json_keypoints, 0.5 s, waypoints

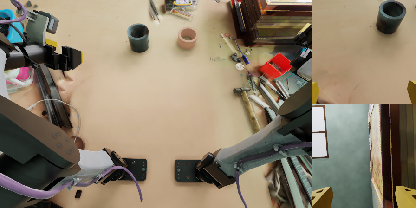R 471 -497 224, 92 -38 -6, -4 4 -100, 65. L 352 306 198, 70 -30 -65, -38 -92 2, 92. Camera 34 13 570, 35 2 -94, 2 -100 -1
{"right": {"points": [360.1, -451.2, 230.9, 472.6, -498.7, 266.6, 468.9, -495.4, 182.0]}, "left": {"points": [267.5, 342.5, 275.1, 330.2, 254.3, 198.8, 373.0, 357.9, 196.6]}}

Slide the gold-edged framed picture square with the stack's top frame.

{"right": {"points": [358.8, -451.0, 236.0, 471.4, -498.0, 272.5, 467.6, -495.6, 187.4]}, "left": {"points": [267.2, 342.3, 275.7, 330.1, 253.9, 199.5, 373.1, 358.4, 197.5]}}
